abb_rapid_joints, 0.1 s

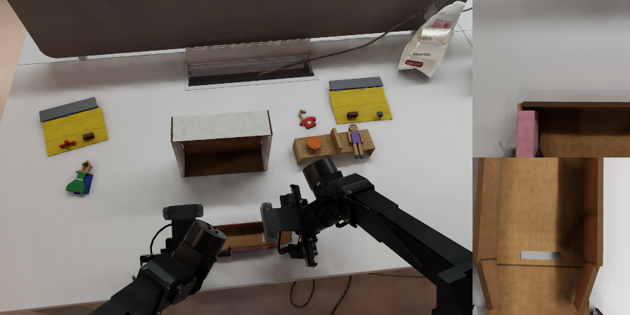R joints 16 119 82 -41 -30 -73, 376 -105 12, -1 53 -85, 100 2 0, 64. L joints -37 107 65 -22 -26 -32, 366 100 29, 55 9 -83, 2 -100 -9, 8. Camera 155 7 756, 50 -3 -87, -8 -100 0
T_ROB_R: MoveAbsJ [16.1,119.5,81.8,-41.4,-30.3,-72.6], vmax, fine, tool0;
T_ROB_R: g_MoveTo 63.6;
T_ROB_L: MoveAbsJ [-37.1,107.3,64.7,-21.7,-26.2,-32.0], vmax, fine, tool0;
T_ROB_L: g_MoveTo 8.5;

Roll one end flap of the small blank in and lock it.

T_ROB_R: MoveAbsJ [15.7,118.4,82.5,-42.7,-35.0,-74.8], vmax, fine, tool0;
T_ROB_R: g_MoveTo 64.1;
T_ROB_L: MoveAbsJ [-37.4,107.7,64.9,-21.0,-24.4,-32.7], vmax, fine, tool0;
T_ROB_L: g_MoveTo 0.0;
